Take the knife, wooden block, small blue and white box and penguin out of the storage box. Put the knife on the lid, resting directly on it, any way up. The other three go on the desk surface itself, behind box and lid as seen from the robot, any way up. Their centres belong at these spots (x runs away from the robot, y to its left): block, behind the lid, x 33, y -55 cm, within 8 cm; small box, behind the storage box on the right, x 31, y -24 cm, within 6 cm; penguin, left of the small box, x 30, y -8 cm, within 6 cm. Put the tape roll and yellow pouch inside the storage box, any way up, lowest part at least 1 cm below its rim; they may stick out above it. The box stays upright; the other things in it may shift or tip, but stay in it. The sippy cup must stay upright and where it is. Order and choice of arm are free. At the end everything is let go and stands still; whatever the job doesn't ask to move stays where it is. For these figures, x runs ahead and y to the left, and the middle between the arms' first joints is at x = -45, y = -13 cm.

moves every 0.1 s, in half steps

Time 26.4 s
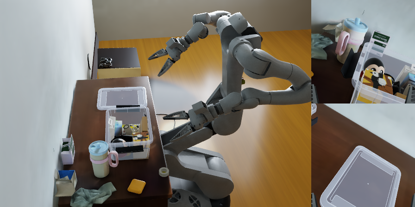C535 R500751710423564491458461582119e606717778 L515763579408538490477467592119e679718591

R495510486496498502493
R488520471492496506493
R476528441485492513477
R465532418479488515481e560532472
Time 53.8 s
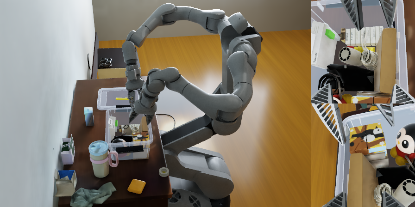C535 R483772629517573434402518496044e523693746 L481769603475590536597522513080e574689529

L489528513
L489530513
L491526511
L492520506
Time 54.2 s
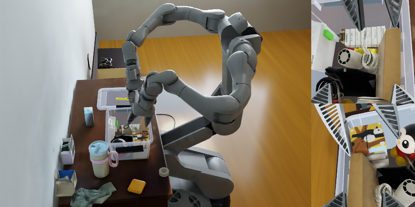C535 R483772629517573434402518496044e523693746 L479773606475590536597522513080e571691530

L494516504e490494503
L496516504e492490502
L488502499
L490504501
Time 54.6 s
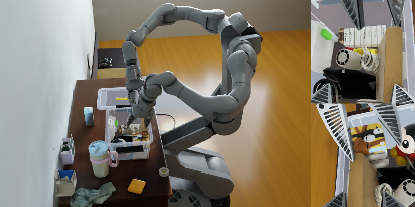C535 R483772629517573434402518496044e523693746 L478776607475590536597522513080e570690530

L496510500
L498510496
L500512494
L500510494
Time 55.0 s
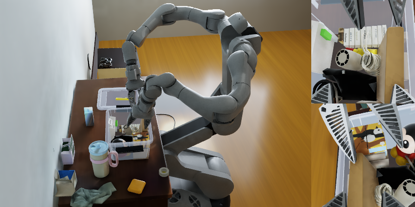C535 R483772629517573434402518496044e523693746 L478778607475590536597522513080e570691530

L500506496
L500504496
L500504496
L500504496
L500504496
L500504496
L500504496
L500504496
L500504496
L500504496
L500504496
L500504496
L496504496
L492502494
L490502495
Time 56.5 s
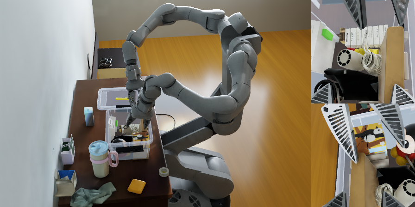C535 R483772629517573434402519496044e523693746 L477777607475590536597522513080e570691531

L490504495
L490504495
L488502495
L490502495e490488503
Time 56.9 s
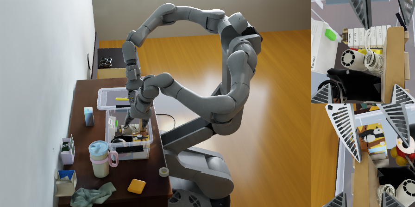C535 R483772629517573434402519496044e523693746 L475777607475590536597522512080e568691531

L490502495e490486503
L490502495
L492502494
L496504494
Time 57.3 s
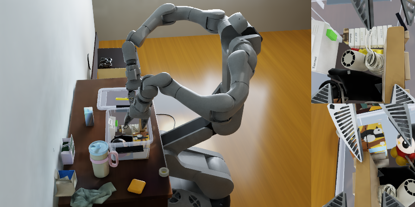C535 R483772629517573434402519496044e523693745 L474777607475590536597522512080e567690531

L496504496
L496504496
L498504496
L498504496
L498504496
L498504496
L498504496
L498504496
L498504496
L498504496
R501514488 L498504496
R503526476 L498504496
R504536466 L498504496
R504538460 L498504496
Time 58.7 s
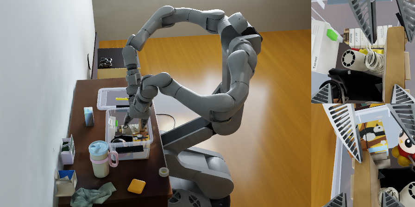C535 R484778624517574434402519496044e522696742 L474777607475590536597522512080e567690531

R502532466 L498504496
R498522472 L498504496
R497518478 L498504496
R495516480 L498504496e498486500
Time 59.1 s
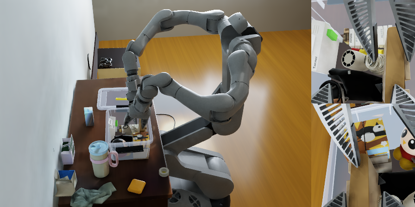C535 R484783619517573434402519496044e520699738 L474777607475590536597522512080e567689531

R495514484 L500496494e500482498
R495512486 L498486492
R495508490 L500482492
R496506494 L504480496
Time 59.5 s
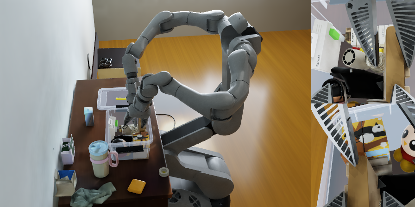C535 R484785617517573434402519496044e520700736 L474775606475590536597522513080e567687531

R496504496498500502491e502512500 L504488498
R494502498498500502491 L502494498
R496504504500500502483
R496504504502500502483
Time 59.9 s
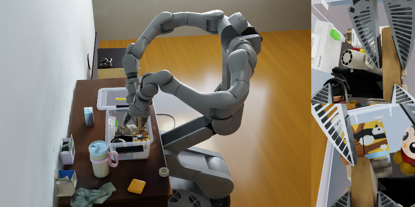C535 R484785616517572433402519495031e520701736 L474774605474590536597523512080e568686531

R496504504502500502483
R496504504502500502483
R496502504500500500491
R496502504500500500491
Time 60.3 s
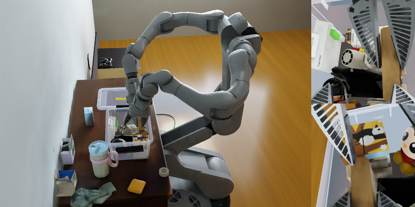C535 R484785616517572433402519495031e520701736 L474774605475590536597522513080e568686531

R496502502502500502491
R496502502
R496502502
R498502502
R498502502
R496502502
R496502502
R498502502
R498502504
R496502504
R498502502
R498502502
R498502504
R498502504 L504482496
R498502502 L505462490
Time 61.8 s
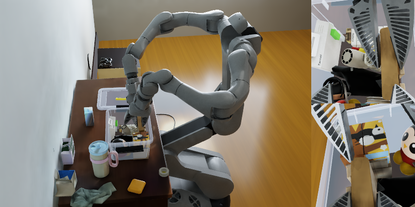C535 R484785616517573434402518495031e520701736 L475771605475590536597522513080e568685531

R500484502 L489458455496498496500
R502466504 L471462420492496492500
R504436502 L456474404489496491500
R504412498 L456484404487496489500
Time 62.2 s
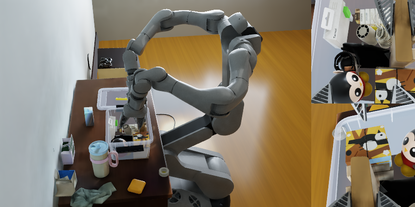C535 R485778617517574435402518496031e520697737 L471767588481594529598515515080e567681531

R500388498496500502490 L472492432494488496500e488470505
R500372498496500506490e501456518 L484490459498482506500
R491368513499498510490e503452518 L500496472501476512500
R488378529503496512490 L515506487503474514500
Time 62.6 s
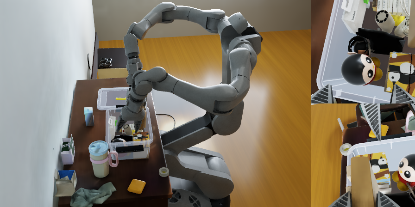C535 R484755619514574435401514495031e520688741 L468765580473593526594519529080e569678530

R462420566514488527490 L524520499503474512500
R444456598522478539490 L520524507503474510500
R441480612524476541490e520468535 L513524513496476506500
R440480608522474541490e524480541 L505522516492476504500
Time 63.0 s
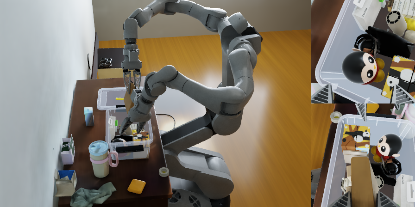C535 R472749640501586450403489480031e523679747 L470767581462590520585526546080e574678529

R446488607522476537490 L497516522488478503500
R444492610524476537490 L497516518482478499500
R440496606524474539490 L493510524482478497500
R438502604524474541490 L467476512478478505500
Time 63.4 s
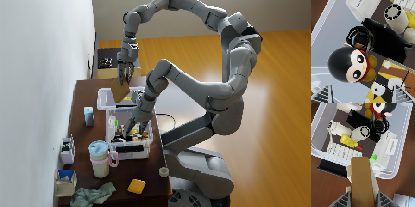C535 R459750664482592466414468460031e529676755 L473775586464593507579526555080e563675534

R440510604524474539490 L454464507474472508500e405384580
R438516602526472535490 L456468507470470506500e396404596
R436526598528472530490 L456472509466468506505e393416617
R434532596532470528490 L457476513466466504504e394420635
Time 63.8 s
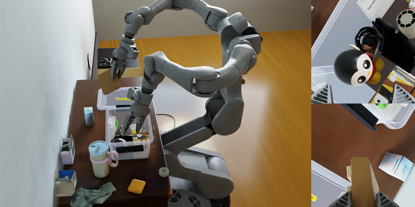C535 R444755686464591480434460436030e536678762 L470775589465593492571532563082e549663547

R431540592534470526490 L453478517466466504500e399422654
R431546588532470526490 L449476517466466506500e414430667
R433558586531472524490e513536511 L447474519470472508500e437446654
R435566586533472524490e510542507 L451478525480484507500
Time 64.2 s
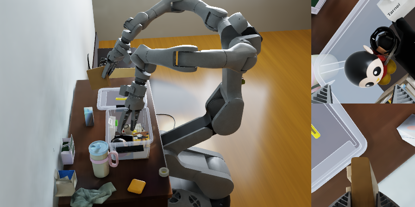C535 R427763705447584493458467415030e538682764 L464773591470590468557544569082e535652572

R437572584533472522490 L475490518490494505500
R441574586533474520490 L488496507e498476538
R437570586533474522490 L496498500e506470530
R435570586531472524490 L490490507
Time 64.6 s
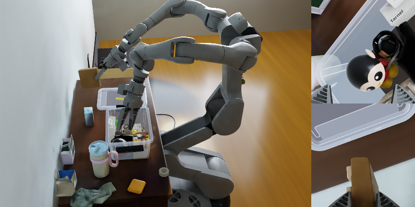C535 R412775722432573500483484403030e539689765 L463773592470589465555546569082e533648581

R446566575529476520490 L490494503
R454562567525482517490 L496500500
R468550540517488511490e500540492 L500502496e506472532
R486544527510494505490e500536494 L500502496e508466540
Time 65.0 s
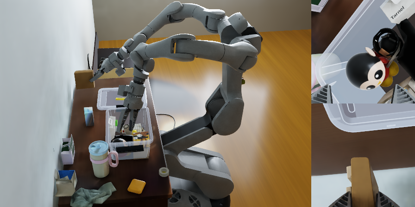C535 R402785733424564502496498400030e539695764 L463773592470588464555547569082e534647583

R499546514 L489486511
R501542512
R498532506 L502502494
R500528504 L502504496e506480526
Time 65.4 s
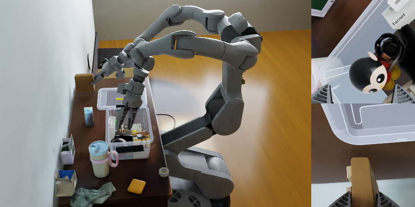C535 R402791734423564502497499400030e539699763 L462773592469588464555547569082e534644586

R502522504 Le508480528
R502516504 L494494504
R502508504500502500526
R502504502500502500526 L502502498
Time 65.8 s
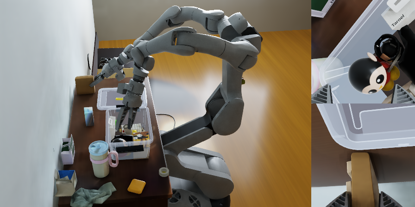C535 R401793734423564502497499400045e539700762 L462772593469588464555547569082e535643588

R504506502500500498518
R504506502
R504506504
R504504502
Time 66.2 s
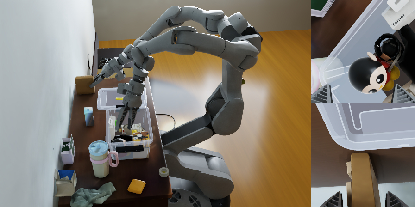C535 R401793734423564502497499400055e539700762 L462772593469588464555547569082e535642589

R502504502
R502504502
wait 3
R516488499 L498520496500494500500
R530476500 L494538492500490500500
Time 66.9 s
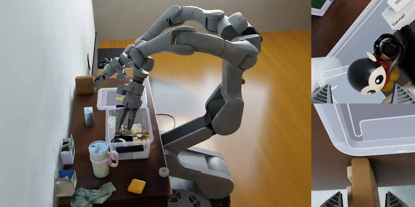C535 R404793734424565502497499400055e541699764 L461774592470588464553547570082e534644590

R544450501 L489554487500488500500
R556434501 L489562485500486500500
R562422502500500502526 L489558483500492500500
R562418504500500504526 L491548485
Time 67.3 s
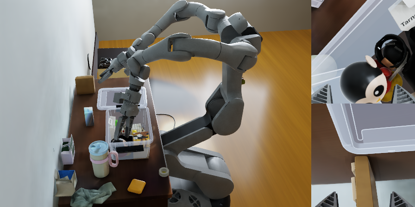C535 R417782734424565502497499400072e550695772 L459785589472588462549547574082e530651592

R546432503498500504523 L495538486
R530450504498502502512 L495532486e492522508
R510470505500502502506 L495522490e494516508
R498484500 L494510498
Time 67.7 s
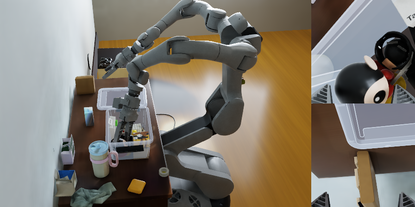C535 R423775735424565502496499400088e558693775 L458790587472588462549547574082e529655592

R496490500 L498506500500500500495
R496492500 L500504500500500500495
R496492500 L498502500500500500492
R496492500 L498502500500500500492
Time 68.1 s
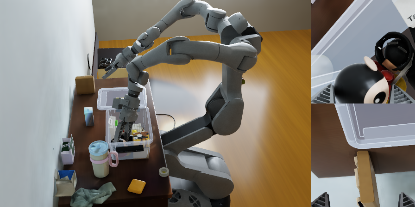C535 R423775735424565502496499400088e558693775 L458790587472588462548547574073e529655592

R496492500 L500502500500500500492
R496494500 L502502502500500498492
R498496500 L502502502500500498495
L502502502500500500495
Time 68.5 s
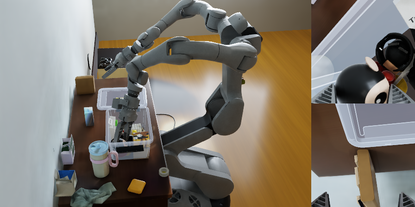C535 R423775735424565502496499400088e558693775 L457790587472588462549547574070e529655593

L502502502500500500506
hold
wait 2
L504484502
L504466504
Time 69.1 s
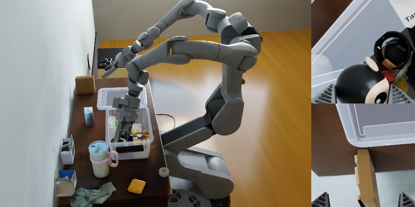C535 R423775735424565502496499400088e558693775 L459789588473589462549546574070e530654593

L500432502
L496406502
L492380498
L490366497
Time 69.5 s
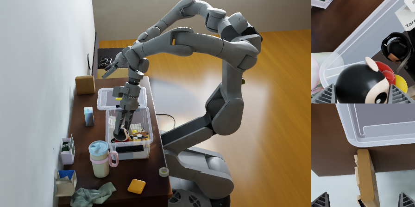C535 R423775735424565502496499400088e558693775 L460772590474589463549546574070e534644592

L464378506496514502500
L443396517498526504500
L423444525498542502500
L406478532496556502500
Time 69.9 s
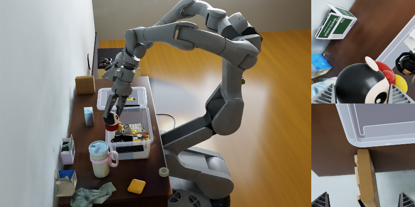C535 R423775735424565502496499400088e558693775 L447755595463588469563548561070e537639591

L398504538496566500500
L387504551498576500500e500498508
L376504564498584500500e497502510
L376496570496588502500
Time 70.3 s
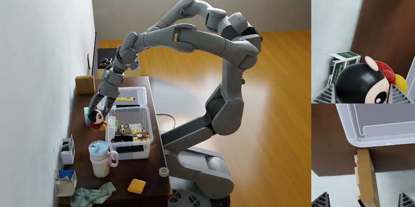C535 R423775735424565502496499400088e558693775 L426757604452587487582549528070e535642591

L399526556496570500500
L424556543498548500500
L459596524500522500500
L483620511e468588502
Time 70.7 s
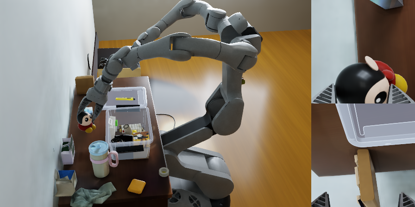C535 R423775735424565502496499400088e558693775 L413769612450587501587550502070e530653593

L492610502e474580500
L498598494
L494564492
L494542500
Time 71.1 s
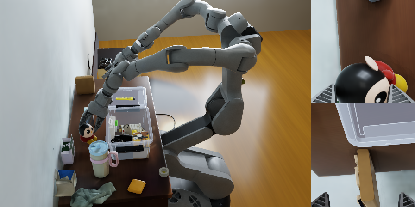C535 R423775735424565502496499400088e558693775 L413787612451587500587549503070e526665594

L492524498
L492518498
L490510499
L492504498
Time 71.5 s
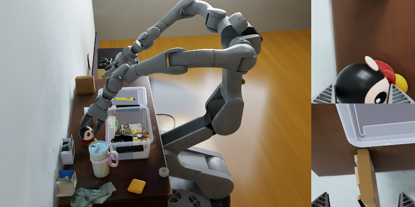C535 R423775735424565502496499400088e558693775 L413791612451587500587549503070e526668595

L494500498500500504517
L496500498500500502517
L496498496498500502510
L494496496
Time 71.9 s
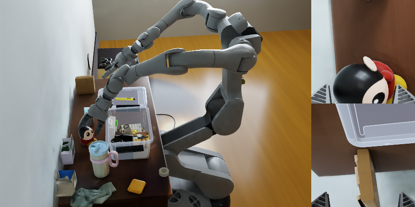C535 R423775735424565502496499400088e558693775 L413791613451587501587549503085e526669594

L494496496
L494496494
L496496494
L498498496
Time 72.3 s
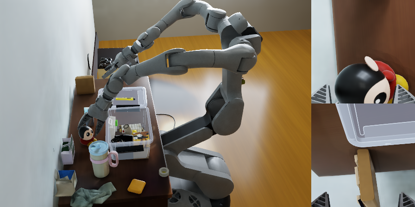C535 R423775735424565502496499400088e558693775 L413791612450587500587550502085e526669594

hold
hold
hold
L506482500
L514466501
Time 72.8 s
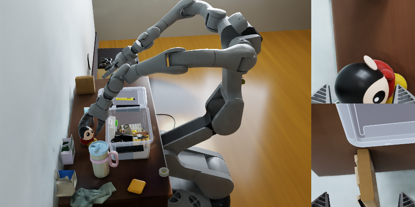C535 R423775735424565502496499400088e558693775 L414789612450587500587550502085e526666593

L526436498
L536412498
L549396485
L561390476
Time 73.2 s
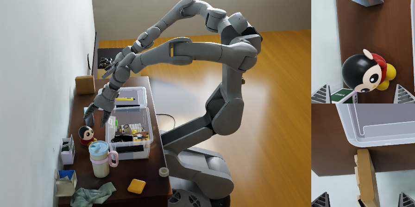C535 R423775735424565502496499400088e558693775 L424774611451587500587549502085e532651584

L581422455506496494500e553426417
L595454440507490486500e555450411
L604482430509488481496
L604490432509490481500
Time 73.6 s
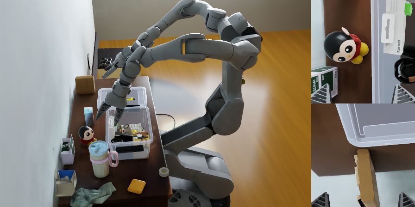C535 R423775735424565502496499400088e558693775 L443767599459591501591540508083e542640569

L606494432509490481495
L606490436509490481500
L606492438509490481500
L602490438509490483500e572498426
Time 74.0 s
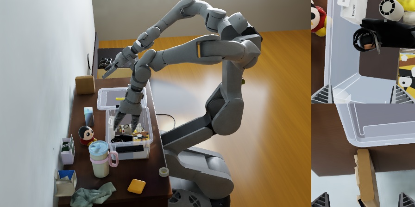C535 R423775735424565502496499400088e558693775 L466767584473596503595527516079e555637555

L603490440509490483495e576504425
L606494436509490483495
L602492438509490483500
L599488444511490485500
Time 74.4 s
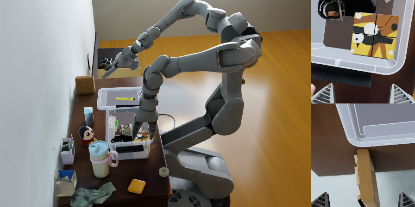C535 R423775735424565502496499400088e558693775 L489768569486599506596512525074e570638542

L595496446511490485495
L593504448511492483495
L574538458509494489500e559562450
L554568465506496496500e547580451
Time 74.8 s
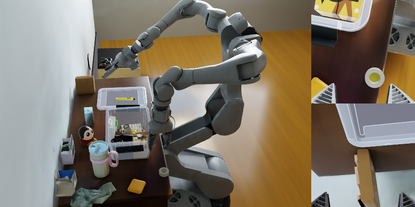C535 R423775735424565502496499400088e558693775 L507775556495599509595502530069e582645534

L543592487506496496500
L522592499
L512574499
L512552499
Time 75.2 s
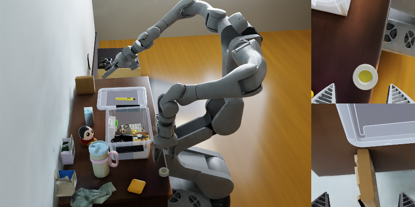C535 R423775735424565502496499400088e558693775 L511790554496599511595500532069e583655530

L504526500e498522494
L502510502e504516494
L506504506
L506502504
